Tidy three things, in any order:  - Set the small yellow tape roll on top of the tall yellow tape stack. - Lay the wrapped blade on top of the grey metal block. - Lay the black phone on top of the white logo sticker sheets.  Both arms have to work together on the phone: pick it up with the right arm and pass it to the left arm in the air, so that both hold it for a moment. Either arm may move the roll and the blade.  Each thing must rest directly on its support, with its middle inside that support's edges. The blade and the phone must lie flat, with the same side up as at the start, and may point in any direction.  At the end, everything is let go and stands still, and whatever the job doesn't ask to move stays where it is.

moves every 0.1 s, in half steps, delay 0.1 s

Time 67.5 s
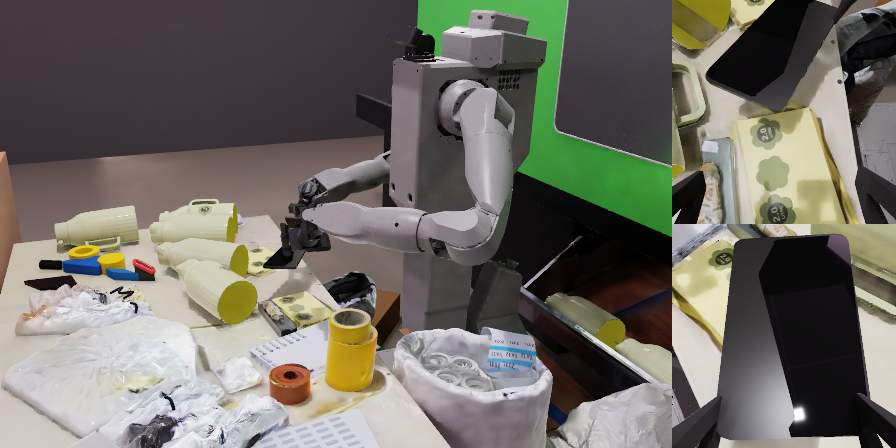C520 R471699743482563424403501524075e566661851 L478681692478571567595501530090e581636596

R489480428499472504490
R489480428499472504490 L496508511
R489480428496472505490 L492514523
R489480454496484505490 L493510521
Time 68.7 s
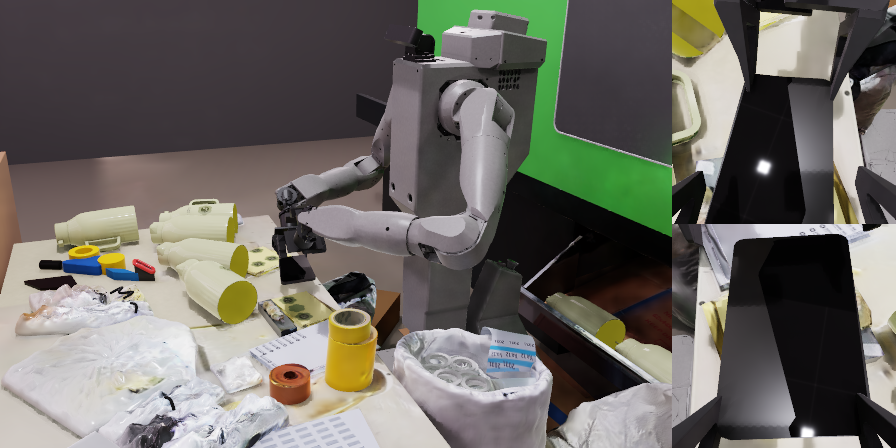C520 R472697716515563424402501481075e537665838 L475686700478571567595501530090e576640601

R500490481497486501490 L500512506
R498490480497486501490 L499514504
R495488479497488501490 L501516504
R497488484497490501490 L500512506
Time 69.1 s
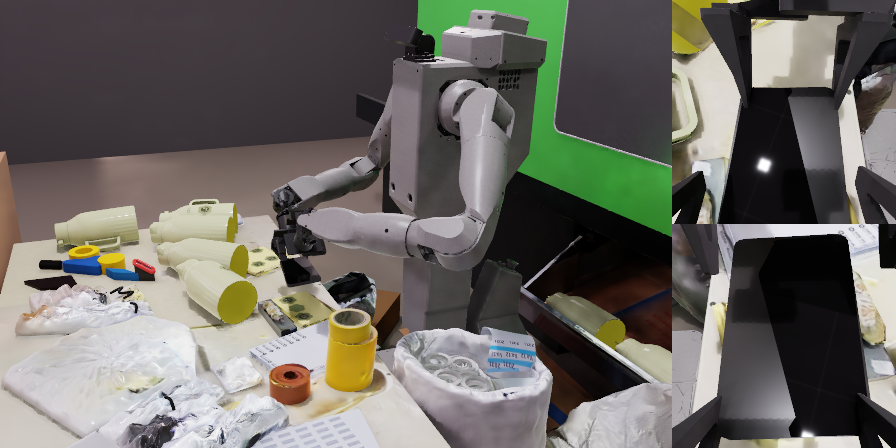C520 R472697714522563426404501472075e533665836 L475688700478571567595500531090e576641601

R498490489497494501490 L501506504
R500492494 L501502504
R501494496
R503494497
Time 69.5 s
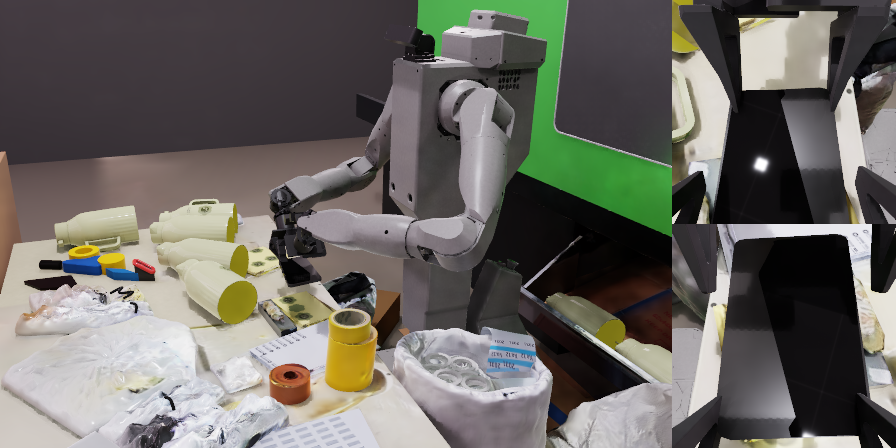C520 R472697713524563426405501470075e531665834 L475689700478571567595500531090e576642602

R503494497
R501494496
R501496496
hold
hold
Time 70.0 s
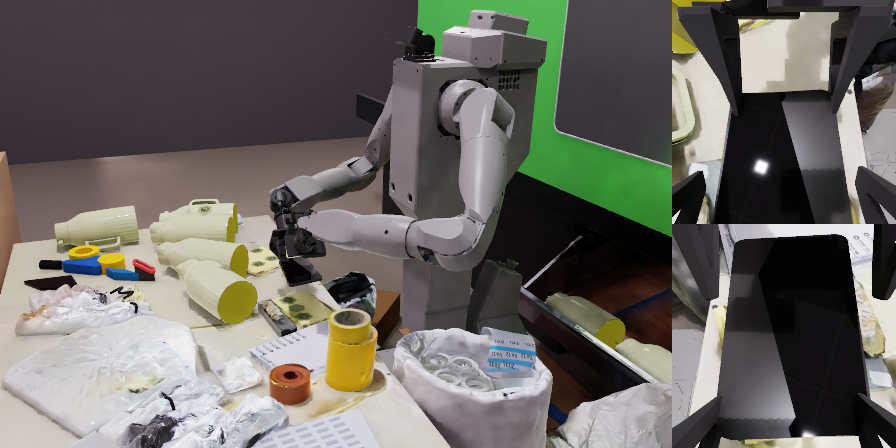C520 R472696712524563426405500469075e531665834 L475689700478571567595501530090e576642602

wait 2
L501504503
L501510504
L502514507
L502516505
L501514503
L499516502
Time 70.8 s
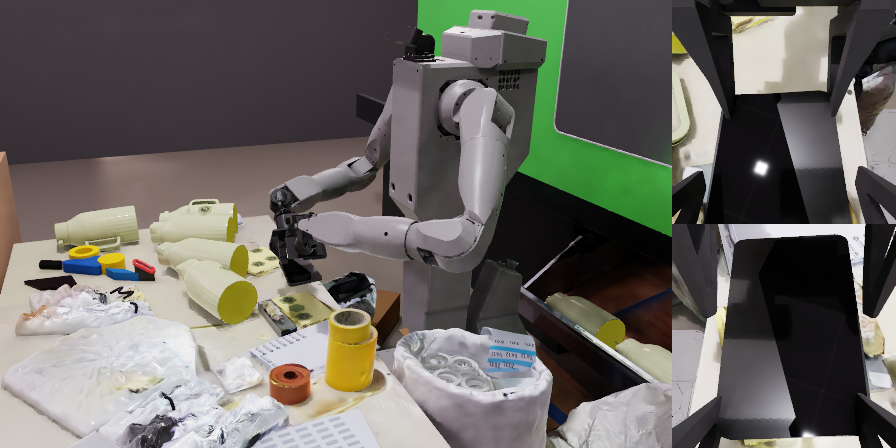C520 R472696712524563426405500469075e531665834 L476692702478571567595501530090e576643603

L499516502
L501516504
L499516502
L497512501
